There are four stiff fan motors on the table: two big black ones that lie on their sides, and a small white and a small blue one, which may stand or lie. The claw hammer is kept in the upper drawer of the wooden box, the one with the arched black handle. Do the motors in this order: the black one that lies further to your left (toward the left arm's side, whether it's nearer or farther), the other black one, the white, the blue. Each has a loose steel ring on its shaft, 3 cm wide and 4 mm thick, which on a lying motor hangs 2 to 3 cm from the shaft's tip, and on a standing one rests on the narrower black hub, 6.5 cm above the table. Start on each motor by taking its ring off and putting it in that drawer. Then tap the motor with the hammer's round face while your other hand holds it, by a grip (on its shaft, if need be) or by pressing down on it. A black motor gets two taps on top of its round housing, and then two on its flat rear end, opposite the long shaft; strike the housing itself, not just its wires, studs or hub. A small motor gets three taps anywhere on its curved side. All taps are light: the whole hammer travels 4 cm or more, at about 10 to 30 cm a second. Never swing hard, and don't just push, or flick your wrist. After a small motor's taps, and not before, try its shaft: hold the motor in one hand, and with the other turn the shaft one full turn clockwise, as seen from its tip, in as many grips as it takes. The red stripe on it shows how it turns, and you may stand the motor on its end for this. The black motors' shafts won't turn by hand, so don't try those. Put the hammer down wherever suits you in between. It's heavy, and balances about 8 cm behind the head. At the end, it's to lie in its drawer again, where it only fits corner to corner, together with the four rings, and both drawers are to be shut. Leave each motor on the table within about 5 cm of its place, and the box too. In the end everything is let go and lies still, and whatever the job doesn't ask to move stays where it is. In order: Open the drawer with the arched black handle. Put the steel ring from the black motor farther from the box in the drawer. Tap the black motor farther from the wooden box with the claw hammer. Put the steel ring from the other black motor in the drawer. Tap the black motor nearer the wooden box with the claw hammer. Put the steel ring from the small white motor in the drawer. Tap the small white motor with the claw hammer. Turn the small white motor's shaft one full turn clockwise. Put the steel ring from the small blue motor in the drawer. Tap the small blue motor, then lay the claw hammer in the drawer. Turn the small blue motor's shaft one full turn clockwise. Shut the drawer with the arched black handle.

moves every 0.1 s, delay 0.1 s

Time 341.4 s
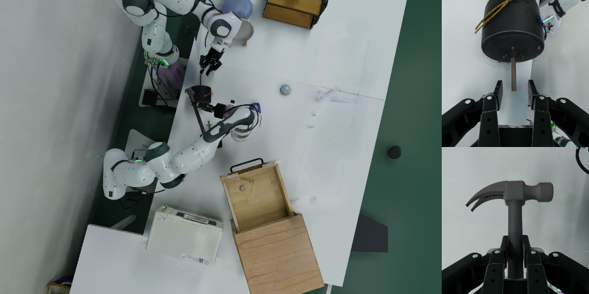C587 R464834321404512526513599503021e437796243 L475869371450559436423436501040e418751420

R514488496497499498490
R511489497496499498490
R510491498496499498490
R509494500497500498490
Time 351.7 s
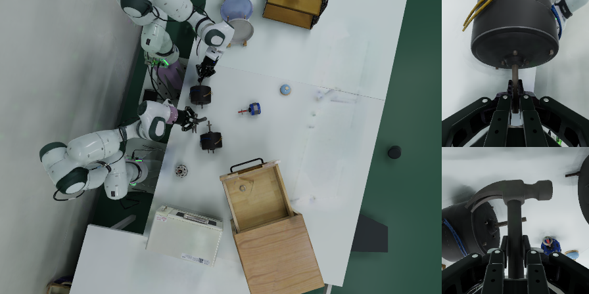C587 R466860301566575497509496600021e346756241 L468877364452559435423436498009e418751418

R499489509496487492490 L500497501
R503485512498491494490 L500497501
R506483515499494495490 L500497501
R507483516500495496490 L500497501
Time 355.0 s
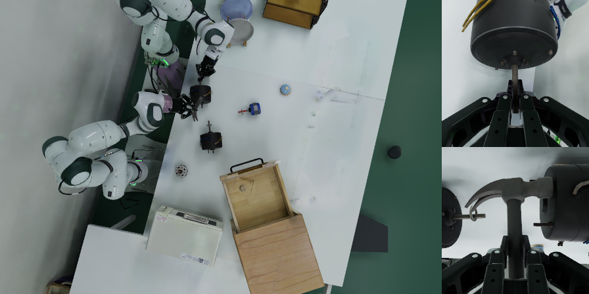C587 R467858317572569504496498600021e349756247 L468877364452559435423436498009e417751419

R493500442
R489497463
R488495486
R489495497
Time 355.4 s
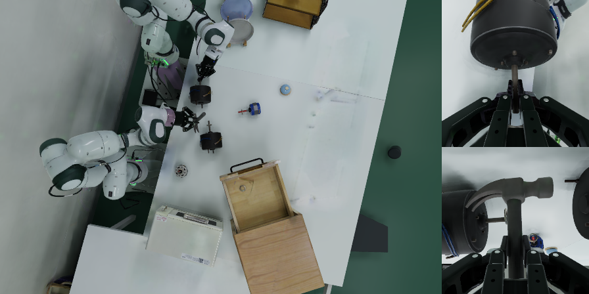C587 R468859303572570503498498600021e345757244 L468877364452559435423436498009e417751419

R491496499
R492498498
R494499498
R496500498
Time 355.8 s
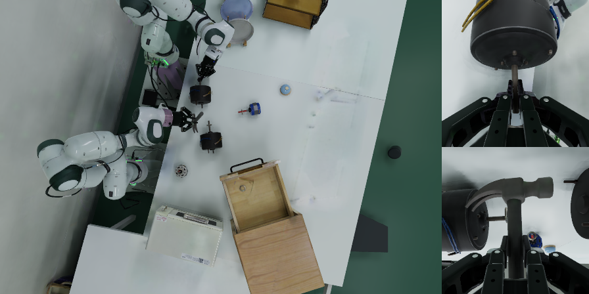C587 R466858303572569504496498600021e342757244 L468877364452559435423436498009e417751419

R498500499
hold
hold
hold
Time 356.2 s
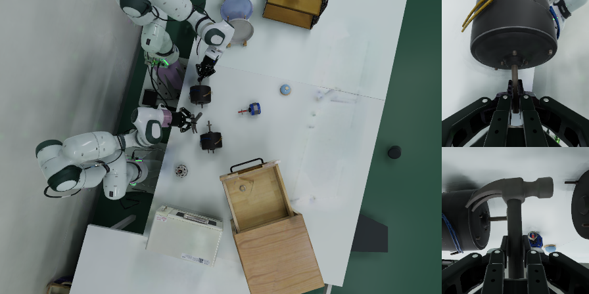C587 R466858302573568504497498600021e340758243 L468877364452559435423436498009e417751419

hold
hold
R506491502503503502490
R512480503506505504490
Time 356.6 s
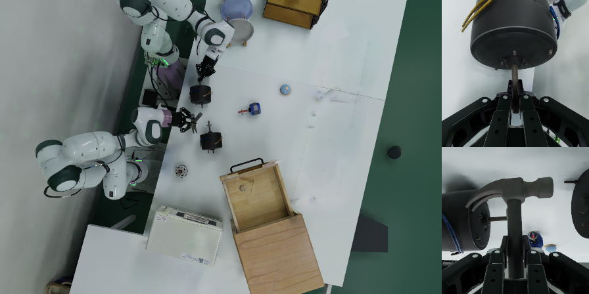C587 R466857303572569504498496600021e341757241 L468876364452559435423436498009e417751419

R523461506511509508490 L501501499499500500518
R534447508514512511490 L501501499499500500518
R541444515517515514490 L504497503499500500531
R544448521518517516490 L506498509501499499522
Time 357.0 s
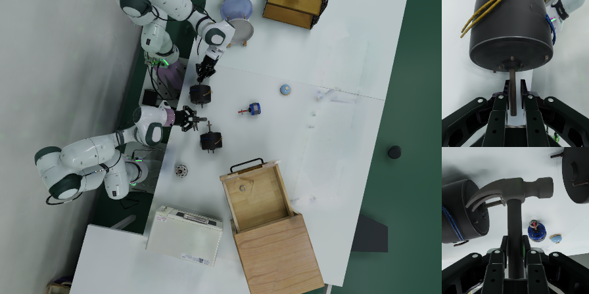C587 R472842303568573507513479597021e344756235 L469874363451557434424435500027e417751419

R544461530520520519490 L510496521502499499512
R545471538521522520490 L513493530503499499500
R546484545521523521490 L512494533504499499500
R547493550522525522490 L509498530504499499500
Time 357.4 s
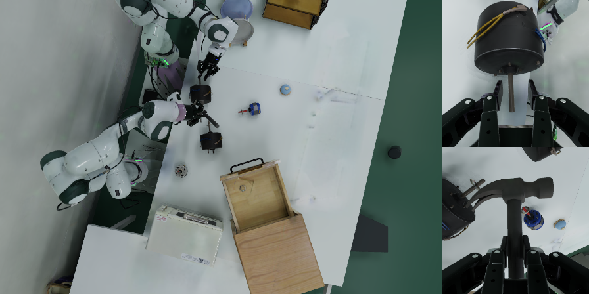C587 R483829310557581512539461583021e355754233 L473868366452556433424435501040e417751420

R548505554522527522490 L503505523504500500500
R548512556522528522490 L498511517505500500500
R548521557522529522490 L496514514505500500500
R547527559521530522490 L495515513505500500500
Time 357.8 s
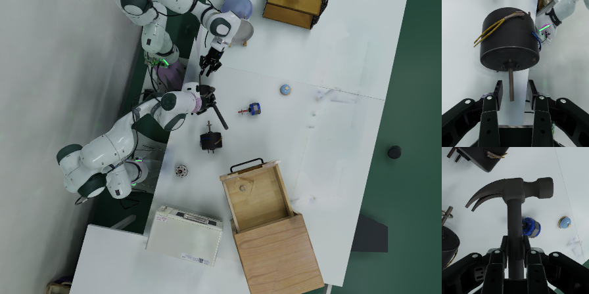C587 R494828323544588519568453557021e372754240 L475865369452556432424435501040e416751420

R546535559521530522490 L495515512505500499500
R544540560521530522490 L496516512505500499500
R543547558521530523490 L496514510504500499500
R542552556521531523490 L497513507503499499500
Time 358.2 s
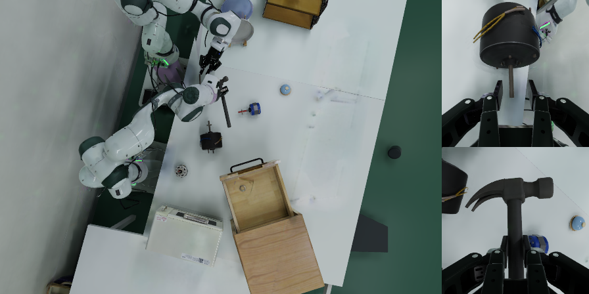C587 R504838338533590527589460522021e391759248 L474867371451557434424435500040e416751420

R541557554522531523490 L499510504
R540560552522531522490 L500507501
R537564548522529521490 L500504500
R534565544521528520490
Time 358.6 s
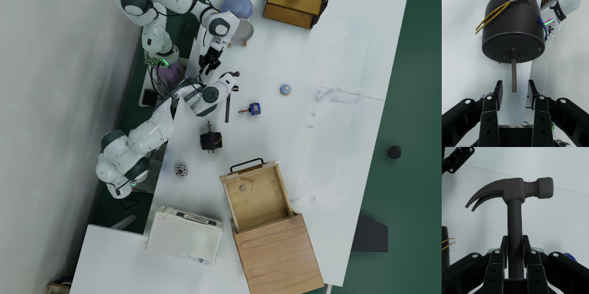C587 R514853350524589538597480485021e407768255 L474869372452559435424435498040e416751420

R524563538518523516490
R515560532516518513490
R504553525512511508490
R496547520509506504490
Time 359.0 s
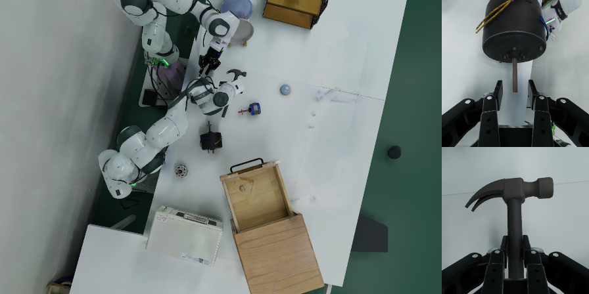C587 R518871358521586547593497464021e417777259 L474870372452559435424435497040e416751420

R495542513506502502490
R495540507503501501490
R497537503
R498534501
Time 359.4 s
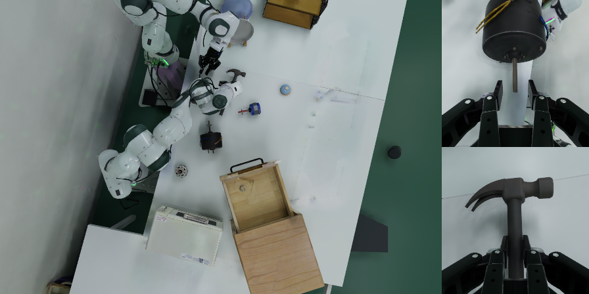C587 R517882361522584550592499461021e421782261 L474870372452559435424436498040e416751420

R498527502
R498521502
R498514503
R498509503501497500490
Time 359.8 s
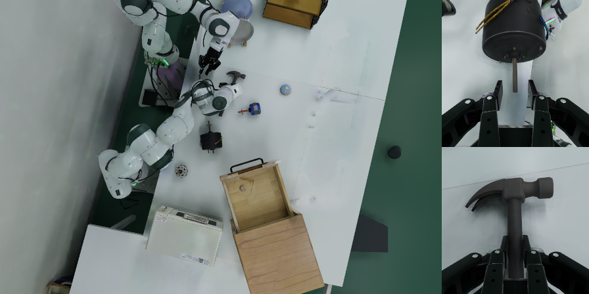C587 R517887361523584549591499459021e423785262 L474870372452559435423436498040e416751420

R498508503501497500490
R498508503501497500490
R498508502501497500528
R499508501501498501528
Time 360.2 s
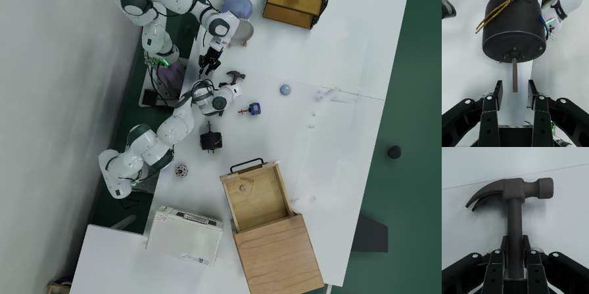C587 R517887361522584550592499461021e424785262 L474870372452559435423436498040e416751420

R499507501501499501528
R498508500500499501519
R498510500499499501506
R498510500
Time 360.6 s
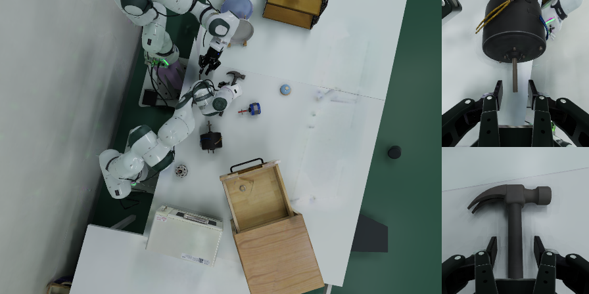C587 R517887362522583551592500461049e424785261 L474870372452559435423436498040e416751420

R498507500
R499504500
hold
hold
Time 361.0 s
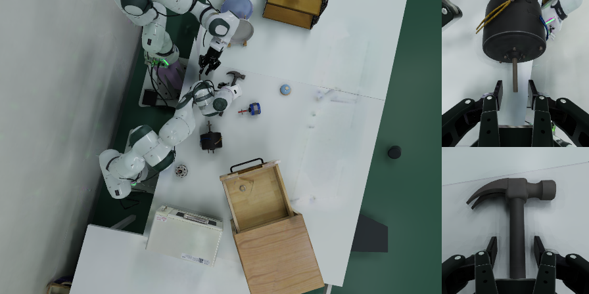C587 R517889362521583551592500462049e425786261 L474870372452559435423436498040e416751420

hold
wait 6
R499492493
R496484489
R488469476496497501500
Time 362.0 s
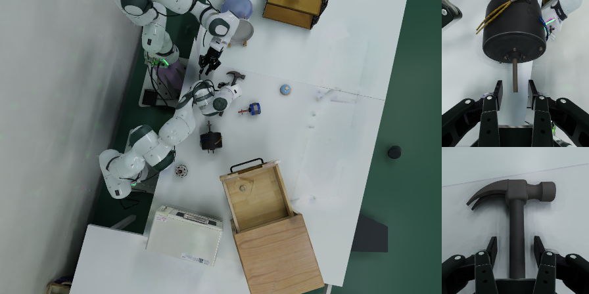C587 R517889362521583551592500462049e424785260 L474869372452559435423436498040e416751420

R480456462493493501500
R468450446486487502500
R458449434480483503500
R450456427475480503500
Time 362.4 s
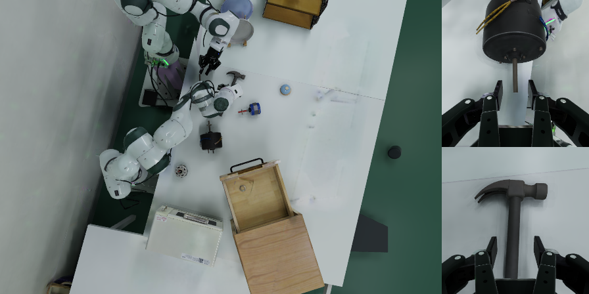C587 R514876353516588545596497472049e418777256 L474869372452559435423436498040e416751420

R446463423472479503500
R445473421469480503500
R445481420468481503500
R446490420467483503500
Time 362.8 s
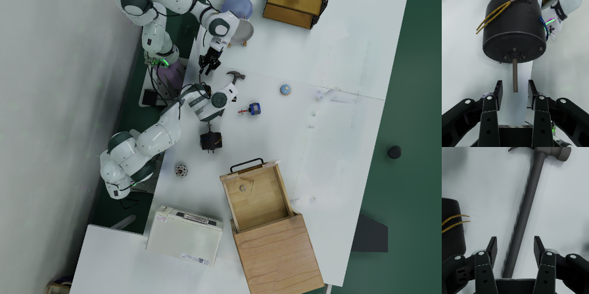C587 R501866332507598519600495494049e407766251 L474869372452559435423436498040e416751420

R446497421467485503500
R451503428469488503500
R455507436472490502500
R464507451479493502500
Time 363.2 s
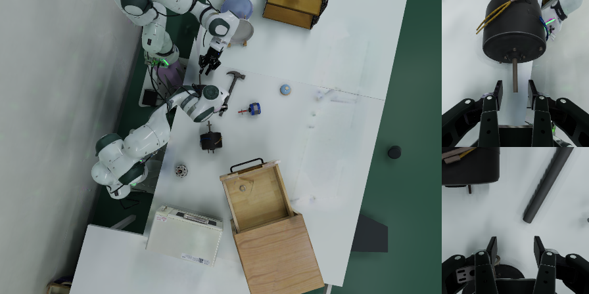C587 R489866312503599487599498510049e399762249 L474869372452559435423436498040e416751420

R472507463485496501500
R480503476491499500500
R486501484495501500500
R489499490497502500500
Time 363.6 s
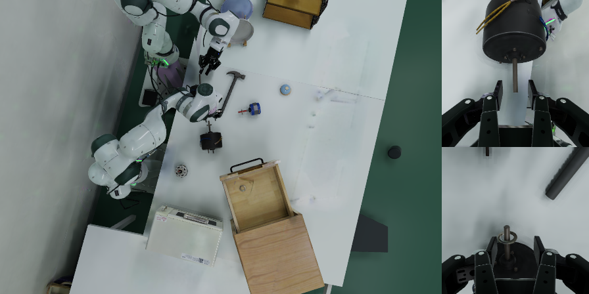C587 R485868304503597476599500515049e396760249 L474869372452559435423436498040e416751420

R490499492498502499500
R490499493
R490499494
R491498495
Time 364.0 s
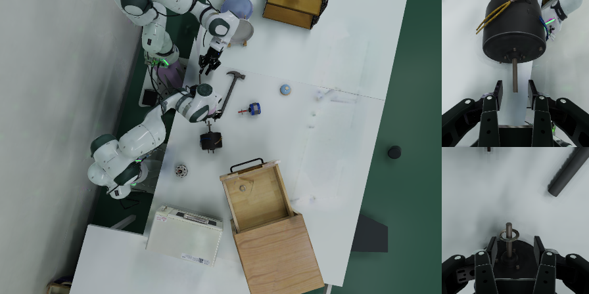C587 R484868303503597475599500514049e395760248 L474869372452559435423436498040e416751420

R494498497
R496499498
hold
hold
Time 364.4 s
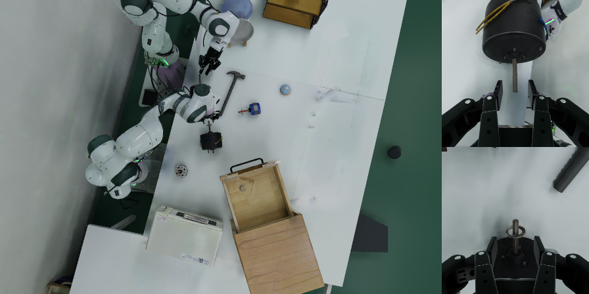C587 R482867302504597474599500513049e393759248 L474869372452559435423436498040e416751420

R502501501
R502501502
R502501502
R502501502
R502501502
R502501502
R502501502
R502501502
R502501502
R502501502
R502501502
R502501502
R502500502
hold
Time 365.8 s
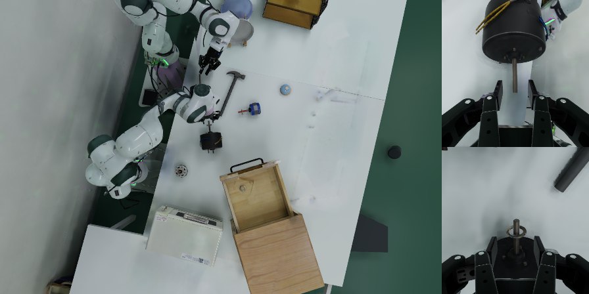C587 R482867302504597474599500513049e393759248 L474869372452559435423436498040e416751420

hold
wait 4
R500506497
R500512496
R501523492
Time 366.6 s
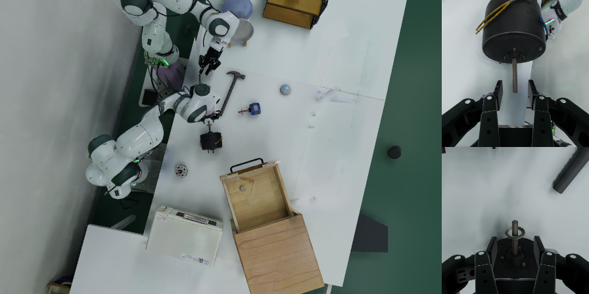C587 R483868303504597475599500513049e394760248 L474869372452559435423436498040e416751420

R500533489
R499534488
R498532488
R497522491
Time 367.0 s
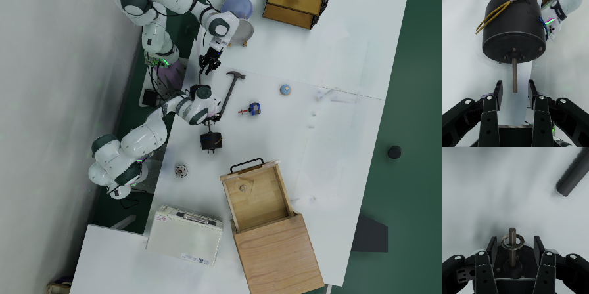C587 R484877301503597475599500514049e397761249 L474869372452559435423436498040e416751420

R497514492
R497507494
R497503495
R497502495
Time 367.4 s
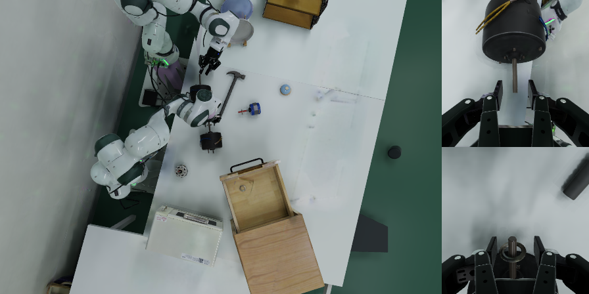C587 R484880300503597475599500514049e399762249 L474869372452559435423436498040e416751420

R497501495
R497501495
R498501495
R498499496499500500460
R498498497499500500460
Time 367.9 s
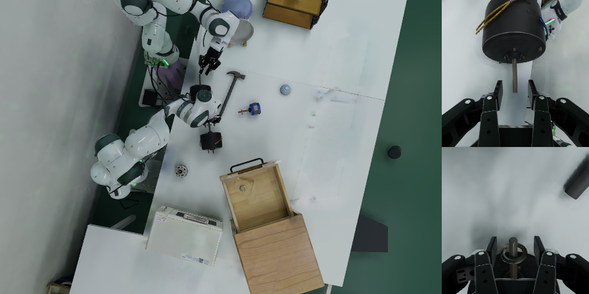C587 R483881299503597475599500513048e399761249 L474869372452559435423436498040e416751420

R498497498500500500460
R498497499500500500469
R499498500500500500469
R499499501500500500469
